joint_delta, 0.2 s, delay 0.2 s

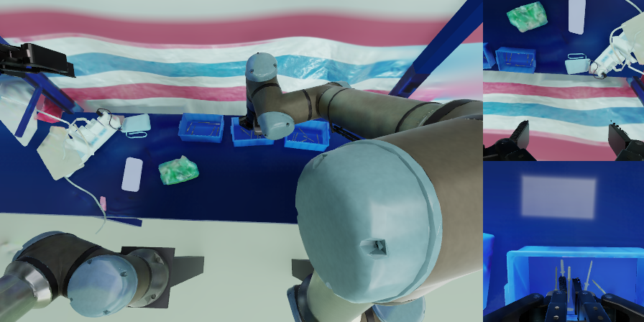R joints 105 -69 114 -136 -90 11, 475 -31 21, 0 0 -100, -9 100 0, 9. L joints 73 -127 111 -103 -83 -16, 369 364 433, 49 0 -87, -2 100 -2, 88. Camera 74 -5 768, 36 4 -93, 3 -100 -3

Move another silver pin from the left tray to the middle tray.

R501479489531500501501
